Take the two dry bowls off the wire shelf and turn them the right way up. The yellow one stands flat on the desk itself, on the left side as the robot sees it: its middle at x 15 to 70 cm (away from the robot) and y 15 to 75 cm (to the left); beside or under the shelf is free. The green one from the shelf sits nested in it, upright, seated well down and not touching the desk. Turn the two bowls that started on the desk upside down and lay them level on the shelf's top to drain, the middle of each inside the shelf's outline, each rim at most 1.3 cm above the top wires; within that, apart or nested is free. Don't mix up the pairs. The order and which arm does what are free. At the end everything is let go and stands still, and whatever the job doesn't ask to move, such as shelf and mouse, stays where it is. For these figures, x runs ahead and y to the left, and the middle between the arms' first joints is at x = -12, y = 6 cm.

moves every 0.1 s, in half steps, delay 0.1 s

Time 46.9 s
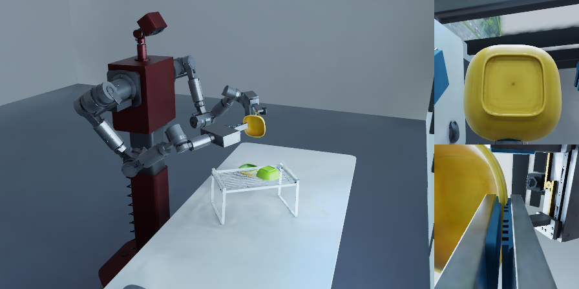C520 R529630677578491562438501578002e416665650 L546628684521507403489401491072e489658794

L496498489499500498500e513496512
L494498489
L497500491
L497500492
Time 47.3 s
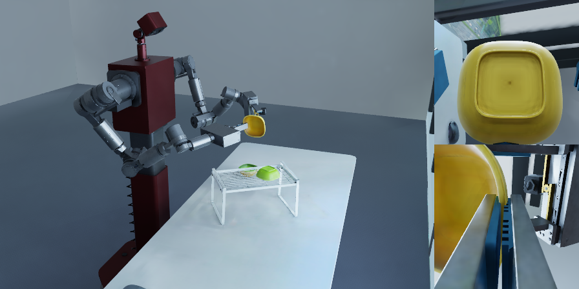C520 R529630677578491562438501578002e416665650 L545628682521506402488401491072e490658795

L497502492502500499500e509496507
L497500492e512496510
L497500492
L497500492
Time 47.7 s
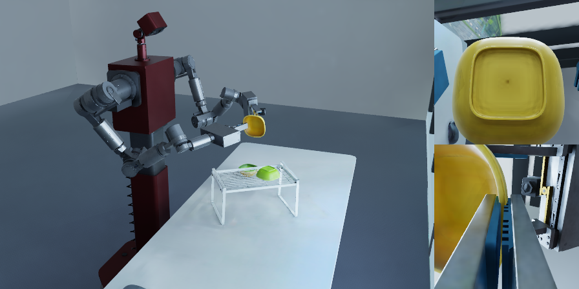C520 R529630677578491562438501578002e416665650 L544627680521507402488401490072e491657795

L498500494
L499500496
L499500496e510496511
L498500494e511496513
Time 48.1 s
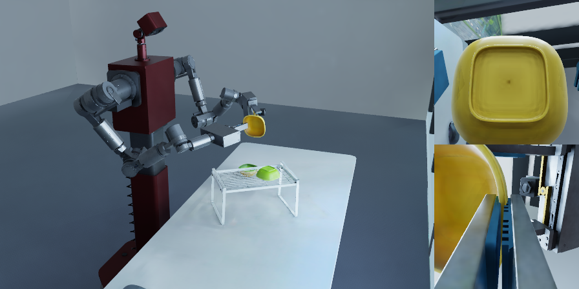C520 R529630677578491562438501578002e416665650 L543627679521507402488401490072e491657794

L498502494
L499500496
L499500496
L499500496
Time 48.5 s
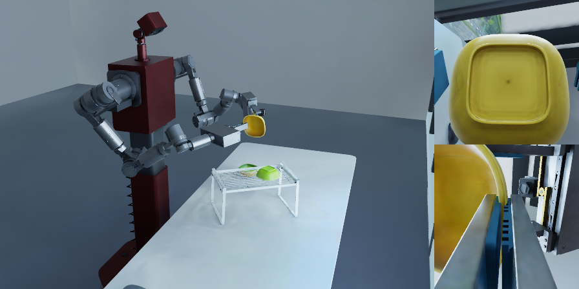C520 R529630677578491562438501578002e416665650 L543628678521507403488401490072e493656795

hold
L499500496e510496509
L499502496e510496509
L499502496
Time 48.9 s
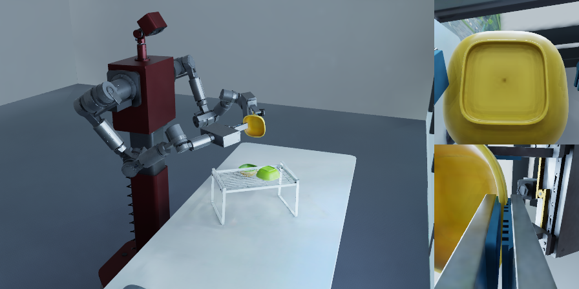C520 R529630677578491562438501578002e416665650 L543627677521507402488401491072e493656796

L498500494
hold
L500500500500498500460
L502500499500498500460
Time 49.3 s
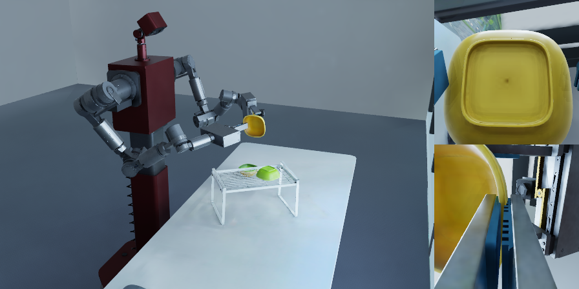C520 R529630677578490562438501578002e416665650 L543628677522507403488401490061e494656796

L499500498500500500460e509496507
L498500501500500500460e510496509
L500500500500500500460
L499500498500500500460
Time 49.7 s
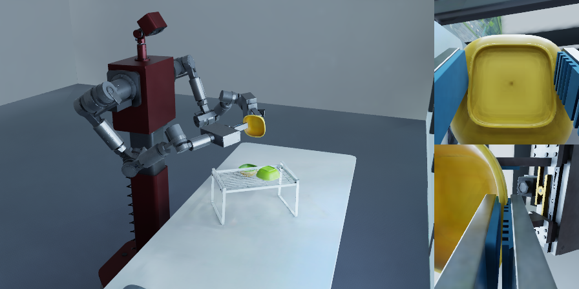C520 R529630677578490562438501578002e416665650 L543628677522507403488401490048e494656796

hold
hold
hold
hold
